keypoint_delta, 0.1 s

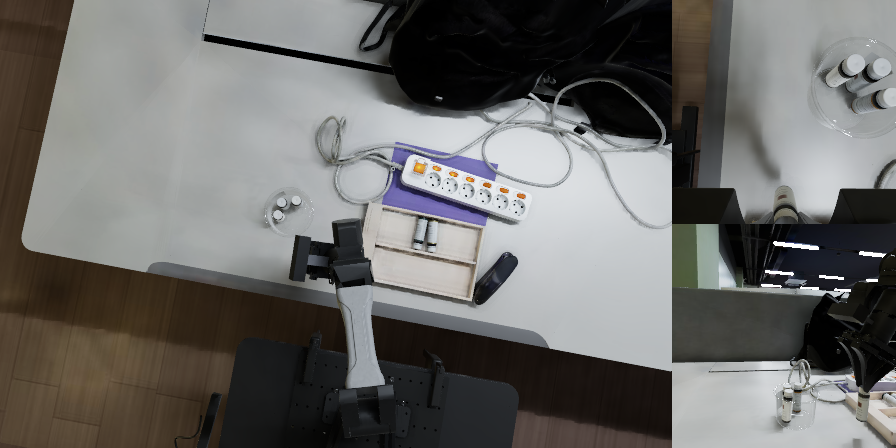R -16 1384 21, -42 89 14, 15 -8 99, 18. Camera 1508, -1 100 7, 100 1 0

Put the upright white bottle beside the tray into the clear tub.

R441463510509498554532498534
